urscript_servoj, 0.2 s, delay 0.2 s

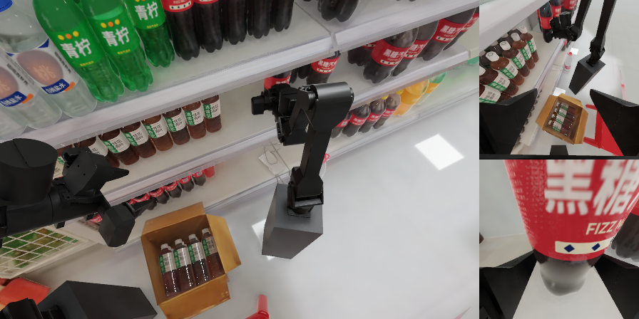R joints -74 104 21 69 0 0, 388 -471 462, 93 -29 -24, -30 -95 0, 79. L joints 0 71 73 -45 1 0, 116 19 654, 23 -69 -68, -95 -32 1, 86. Camera -142 -92 1083, 46 -21 -86, -42 -91 -1
servoj([-1.2913, 1.8127, 0.3644, 1.2072, -0.0025, 0.0023]) # right
rq_move(22) # right
servoj([0.0029, 1.2347, 1.2740, -0.7902, 0.0195, 0.0062]) # left
rq_move(1) # left

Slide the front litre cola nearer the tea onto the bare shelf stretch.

servoj([-1.2857, 1.8119, 0.3676, 1.2030, 0.0031, 0.0034]) # right
rq_move(0) # right
